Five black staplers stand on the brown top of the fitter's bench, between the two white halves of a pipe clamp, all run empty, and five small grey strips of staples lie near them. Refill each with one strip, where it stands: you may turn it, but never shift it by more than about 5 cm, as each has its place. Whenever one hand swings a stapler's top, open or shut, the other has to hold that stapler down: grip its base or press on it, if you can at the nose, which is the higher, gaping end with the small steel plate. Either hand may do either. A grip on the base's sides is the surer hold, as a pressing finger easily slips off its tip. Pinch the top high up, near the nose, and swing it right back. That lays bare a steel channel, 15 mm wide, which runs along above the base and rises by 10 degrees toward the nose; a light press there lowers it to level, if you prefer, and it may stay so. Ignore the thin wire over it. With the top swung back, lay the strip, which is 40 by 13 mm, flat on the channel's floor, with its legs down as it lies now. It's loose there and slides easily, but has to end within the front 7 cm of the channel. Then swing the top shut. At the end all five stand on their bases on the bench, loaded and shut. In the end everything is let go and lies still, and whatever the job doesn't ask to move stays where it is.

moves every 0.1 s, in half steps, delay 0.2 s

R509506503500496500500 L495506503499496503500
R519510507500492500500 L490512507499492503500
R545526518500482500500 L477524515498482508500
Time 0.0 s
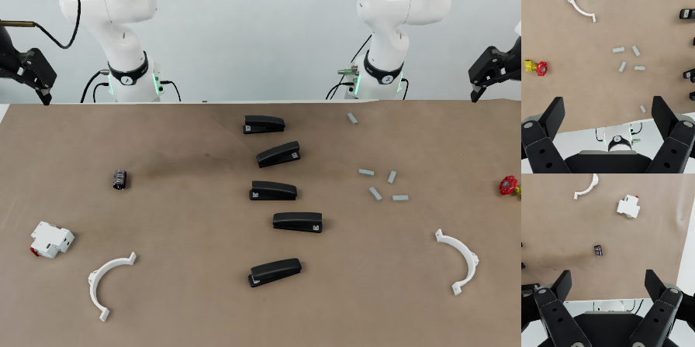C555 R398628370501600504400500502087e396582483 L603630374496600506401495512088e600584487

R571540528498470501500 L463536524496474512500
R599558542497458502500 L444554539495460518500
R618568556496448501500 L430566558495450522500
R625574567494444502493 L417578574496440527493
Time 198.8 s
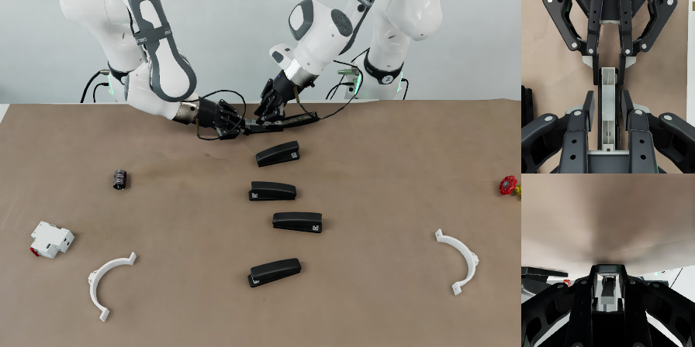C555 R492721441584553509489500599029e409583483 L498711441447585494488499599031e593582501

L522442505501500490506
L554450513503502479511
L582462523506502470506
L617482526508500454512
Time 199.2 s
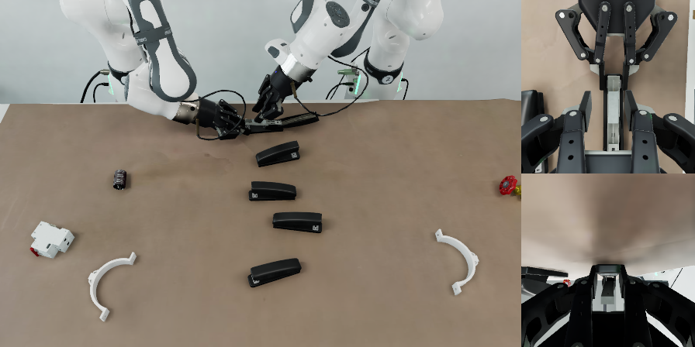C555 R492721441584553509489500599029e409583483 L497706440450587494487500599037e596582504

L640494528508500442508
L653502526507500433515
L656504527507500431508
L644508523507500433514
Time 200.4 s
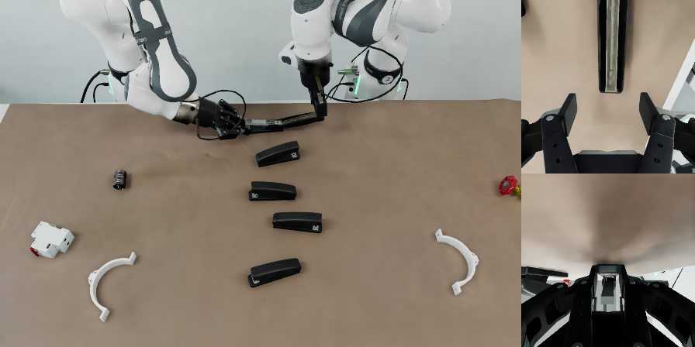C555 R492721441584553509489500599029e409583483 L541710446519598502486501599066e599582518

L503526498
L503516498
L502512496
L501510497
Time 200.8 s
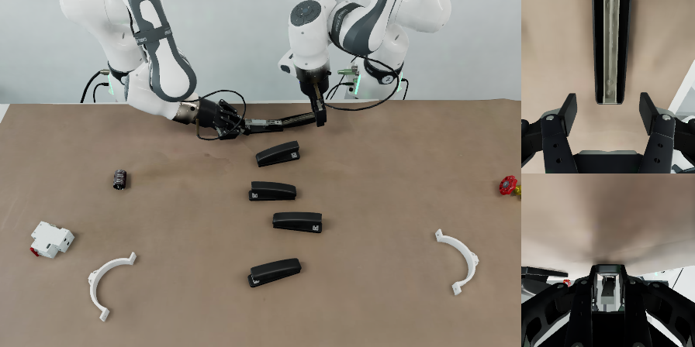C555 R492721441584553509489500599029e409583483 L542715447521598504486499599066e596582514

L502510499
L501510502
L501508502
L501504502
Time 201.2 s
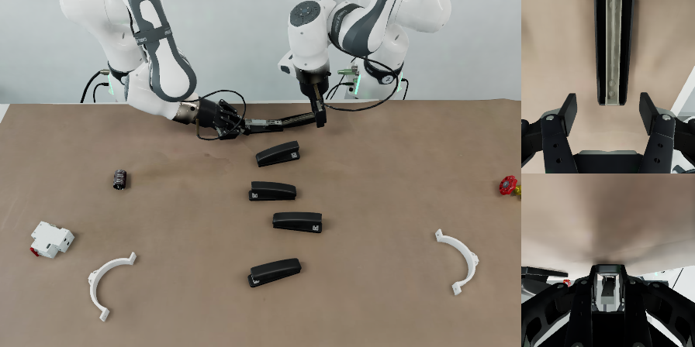C555 R492721441584553509489500599029e409583483 L542716446522598503487500599066e596582513

hold
hold
hold
hold
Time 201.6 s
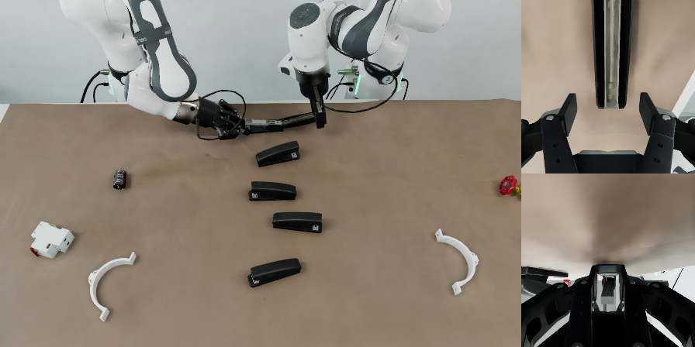C555 R492721441584553509489500599029e409583483 L542717447522598503487499599066e596582513

L497498499
L494498502
L494498502
L495498503
L497498502
L497498502
L496498501500500500460
L497498502500500500460
L497498502500500500460
L496498501500500500460
L496498501500500500467
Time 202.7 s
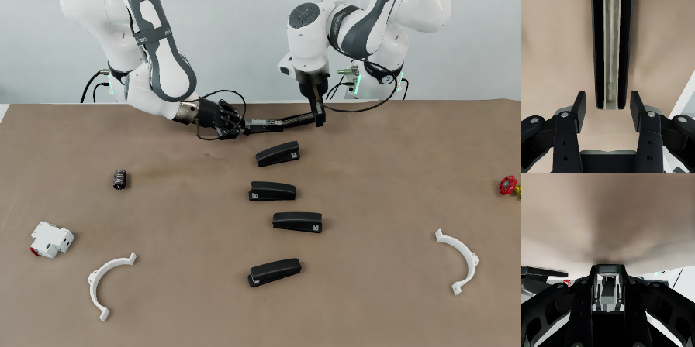C555 R492721441584553509489500599029e409583483 L542717447522598503487499599041e596582513

L497498499500500500475
L497498499500500500475
L497498499500500500475
hold
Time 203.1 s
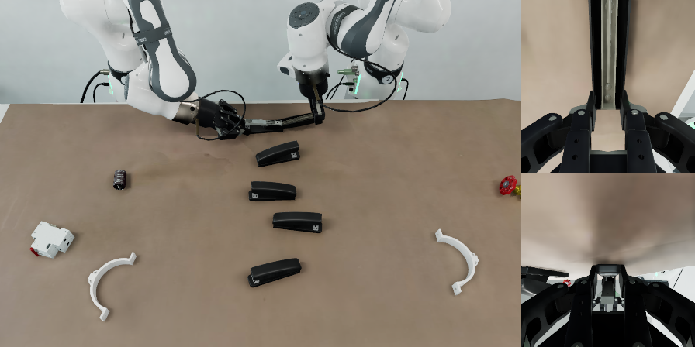C555 R492721441584553509489500599029e409583483 L542717447522598503487500599026e595582513

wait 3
L497486499501500490490
L497476499501500480490
L494458499504500466490
L492446498506500455490
L484436494509500451490
R495502496 L476430492510500450490
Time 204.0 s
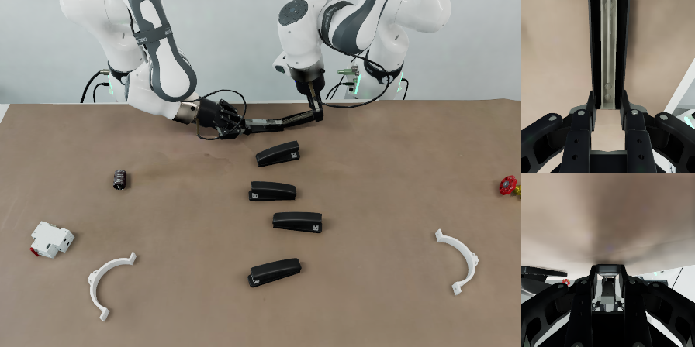C555 R493721441584553509489500599029e409583483 L541712447534594503487502599026e593582510

R495504496 L465432490510498465490
R495504496 L456434488507498478490
R495504496 L446438487506498491490
R496504498 L439438490505498497490
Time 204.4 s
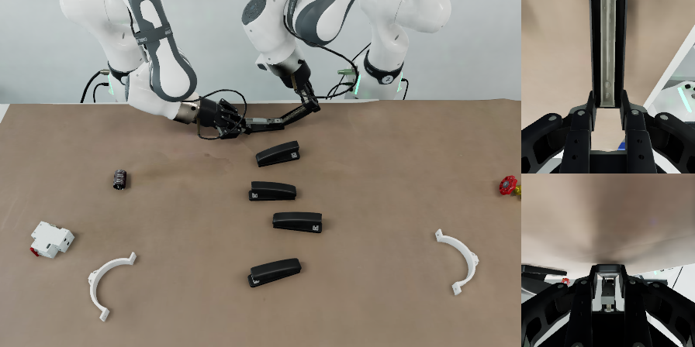C555 R493721441585553509489500599029e409583483 L537703447552585505488502599026e587583503

L431444490
L424448493
L418460492
L414470489506500498490
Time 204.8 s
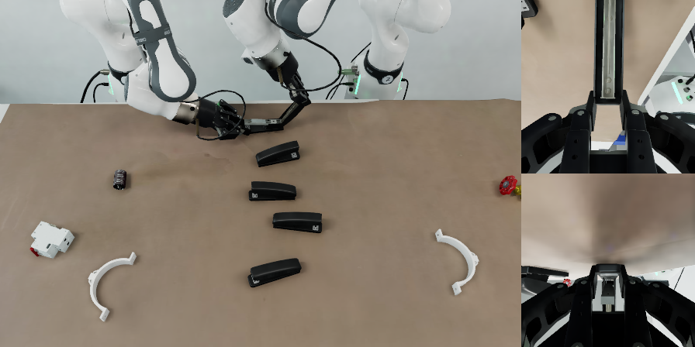C555 R492721441584553509490500599029e409583483 L529695445553585505488502599027e584584499

L411484489506500501490
L407492489505500504490
L404504489503500519490
L401514488503500534490
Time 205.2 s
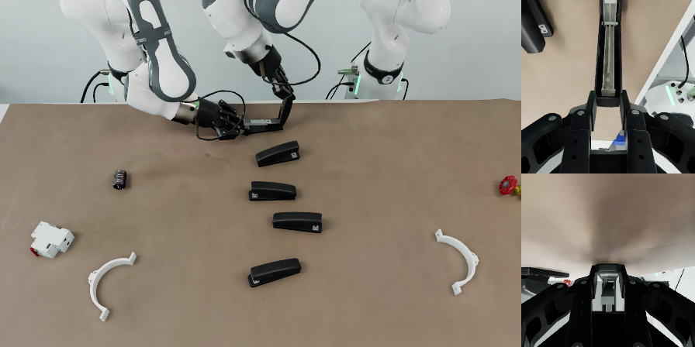C555 R492721441584553509490500599029e409583483 L518691444552585504487503599027e580585494

L401528488501500545490
R504500502 L402536490500500555490
R504498502 L414548492501500557490
R504498502 L426554493500500558490
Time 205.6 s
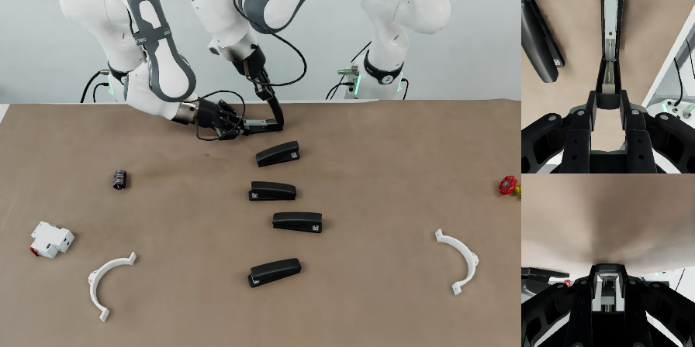C555 R492721440584554508490500599029e409583483 L503693442538593502488503599027e578586492

R504498502 L443558497501500557490
R504498502 L457556497499500553490
R504498502 L476542499501500542490
R504498502 L488536500500500536490
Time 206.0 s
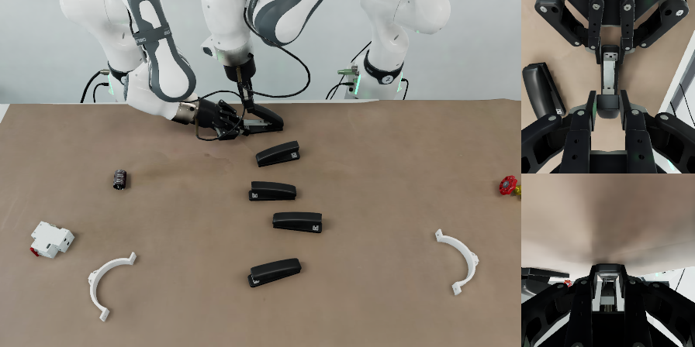C555 R492721440584554508490500599029e409583483 L492701441516599500487502599026e578586492

R504498502 L497532502501502531490
R504498502 L501526502502502525490
R504498502 L507526503501502521490
R504498502 L509524503501502516490
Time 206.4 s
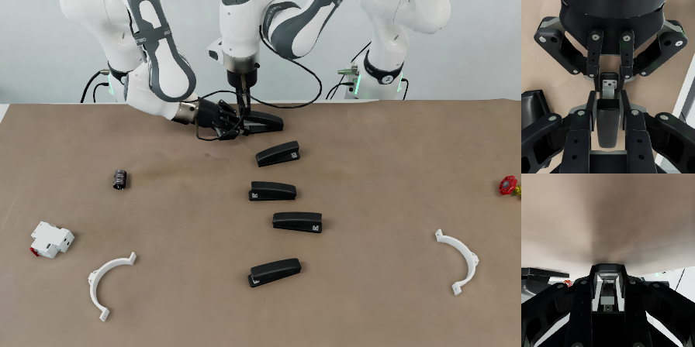C555 R492721440584554509490500599029e409583483 L488707440498600499487501599026e580585493

R504498502 L511520502502502513490
R504498502 L514518503502502511490
L514518503503502508490
L513520501503502505490
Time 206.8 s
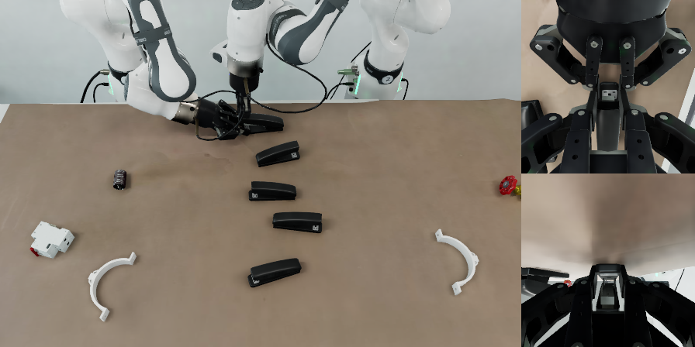C555 R492721441584554509490500599029e409583483 L487710440494600498487501599026e580585493

L513520501503502505490
L510522501503502505490
L510524501503502505490
L510524501
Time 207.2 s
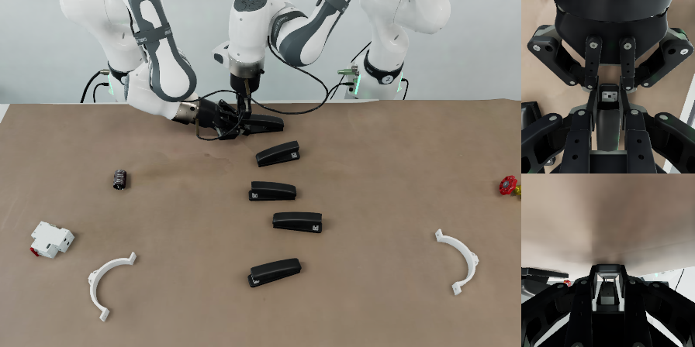C555 R492721441584554509490500599029e409583483 L487710440493600497487502599026e580585493

L509522499
L509520499
L509520499
L509520499
